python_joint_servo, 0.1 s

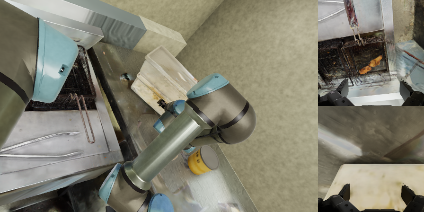R joints 47 -61 123 -196 -89 -1, 569 -578 75, 53 -44 -72, 64 77 0, 88. L joints 73 -126 112 -104 -82 -15, 380 311 418, 47 1 -88, -3 100 0, 88. Camera -49 207 776, 53 -61 -58, -23 -77 60
right.servo_j([0.826, -1.060, 2.147, -3.428, -1.552, -0.022])
right.gripper.move(0.088)
left.servo_j([1.278, -2.194, 1.963, -1.821, -1.434, -0.270])
left.gripper.move(0.088)

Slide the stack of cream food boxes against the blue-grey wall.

right.servo_j([0.757, -1.023, 2.056, -3.361, -1.421, -0.158])
